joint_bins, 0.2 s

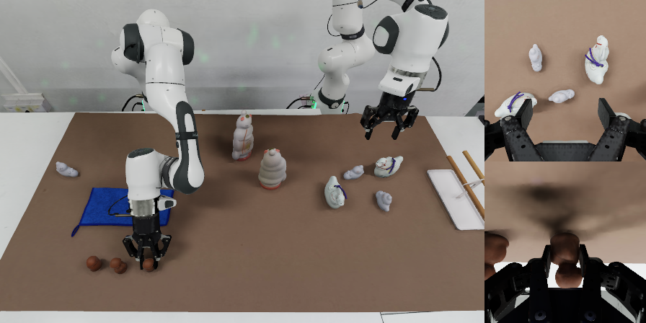R joints 37 44 -27 -98 63 178 143, 792 -303 25, 67 0 -74, 0 100 -1, 37. L joints 17 -27 -23 -132 -13 122 6, 492 395 261, 25 0 -97, -1 -100 0, 79. Camera 1036 -40 875, -59 2 -80, 1 100 2

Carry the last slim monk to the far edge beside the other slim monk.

128 128 128 128 128 128 128 1 128 128 128 128 128 128 128 228
